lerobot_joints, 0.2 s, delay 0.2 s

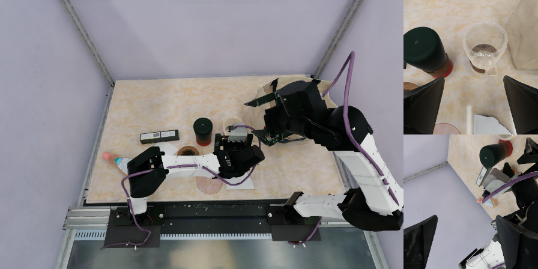R joints 47 68 105 -78 15 104, 204 -115 403, 68 34 -65, -59 -26 -76, 87. L joints -73 109 77 -15 -68 -41, 269 -67 155, 96 2 -29, 0 -100 -5, 86. Camera -172 16 942, 51 4 -86, 0 -100 -4
{"right_j1.pos": 46.6, "right_j2.pos": 68.2, "right_j3.pos": 105.0, "right_j4.pos": -78.0, "right_j5.pos": 15.4, "right_j6.pos": 104.3, "right_grip.pos": 100, "left_j1.pos": -73.5, "left_j2.pos": 108.5, "left_j3.pos": 76.7, "left_j4.pos": -14.7, "left_j5.pos": -67.8, "left_j6.pos": -40.8, "left_grip.pos": 99}

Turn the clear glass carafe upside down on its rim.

{"right_j1.pos": 46.6, "right_j2.pos": 68.2, "right_j3.pos": 105.0, "right_j4.pos": -78.0, "right_j5.pos": 15.4, "right_j6.pos": 104.3, "right_grip.pos": 100, "left_j1.pos": -73.5, "left_j2.pos": 108.9, "left_j3.pos": 76.0, "left_j4.pos": -14.1, "left_j5.pos": -67.6, "left_j6.pos": -39.9, "left_grip.pos": 100}
